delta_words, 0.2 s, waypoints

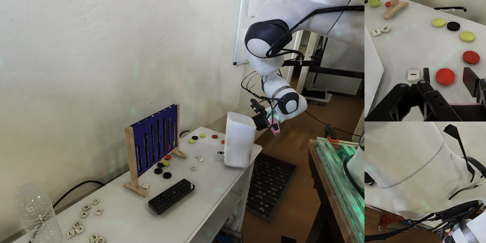R 245 465 863, -86 50 2, 3 1 100, 49. Camera 515, 0 42 91, 100 0 0

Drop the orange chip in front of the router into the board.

R right 7 down 7 away 3 tipaway 0 close 1
